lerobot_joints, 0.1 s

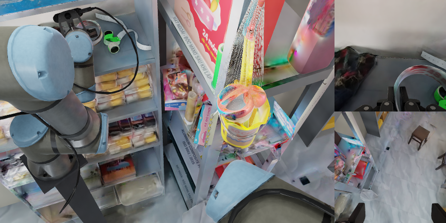R joints -74 -54 -112 -79 83 15, 371 -370 657, 46 0 -89, -1 -100 0, 88. L joints -40 -74 -160 18 105 -15, 299 557 440, 33 77 -54, 93 -35 7, 11. Camera -20 -288 1197, 37 43 -82, 75 -66 0
{"right_j1.pos": -73.5, "right_j2.pos": -54.2, "right_j3.pos": -112.0, "right_j4.pos": -78.6, "right_j5.pos": 83.3, "right_j6.pos": 15.0, "right_grip.pos": 100, "left_j1.pos": -40.5, "left_j2.pos": -74.5, "left_j3.pos": -159.7, "left_j4.pos": 18.5, "left_j5.pos": 104.9, "left_j6.pos": -14.9, "left_grip.pos": 12}

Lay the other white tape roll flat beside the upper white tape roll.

{"right_j1.pos": -73.5, "right_j2.pos": -54.2, "right_j3.pos": -112.0, "right_j4.pos": -78.6, "right_j5.pos": 83.3, "right_j6.pos": 15.0, "right_grip.pos": 100, "left_j1.pos": -33.9, "left_j2.pos": -80.4, "left_j3.pos": -157.2, "left_j4.pos": 20.9, "left_j5.pos": 101.2, "left_j6.pos": -7.0, "left_grip.pos": 1}
